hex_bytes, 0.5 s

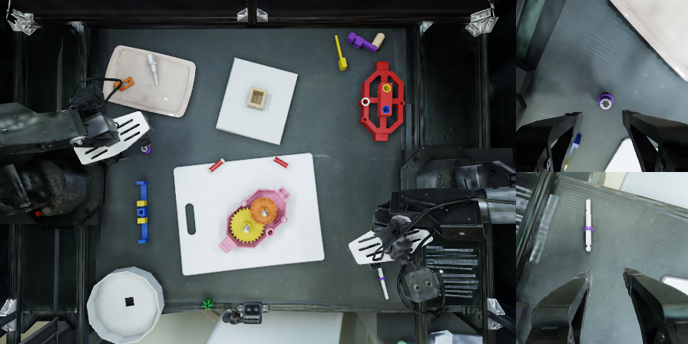R 275 598 -178, 18 76 -63, -96 -1 -29, 31. L -283 642 75, 0 100 0, 87 0 49, 45. Camera 701, 1 100 3, 100 -1 0

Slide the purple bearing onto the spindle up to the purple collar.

7D96F49D77B389286C7E380080080080080080040D
